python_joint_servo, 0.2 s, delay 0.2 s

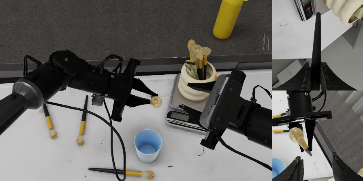R joints 13 60 -46 60 33 -102, 286 -123 305, 66 64 -39, 74 -44 52, 38. L joints -26 108 -87 -63 56 -50, 353 -53 211, 6 -83 -56, 74 -34 58, 12. Camera 8 -8 717, 59 -2 -81, -4 -100 0
right.servo_j([0.226, 1.043, -0.797, 1.043, 0.573, -1.777])
right.gripper.move(0.038)
left.servo_j([-0.460, 1.892, -1.525, -1.102, 0.975, -0.880])
left.gripper.move(0.012)

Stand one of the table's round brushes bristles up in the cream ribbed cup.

right.servo_j([0.283, 1.027, -0.784, 1.071, 0.589, -1.825])
left.servo_j([-0.467, 1.873, -1.503, -1.273, 1.064, -0.869])
left.gripper.move(0.000)
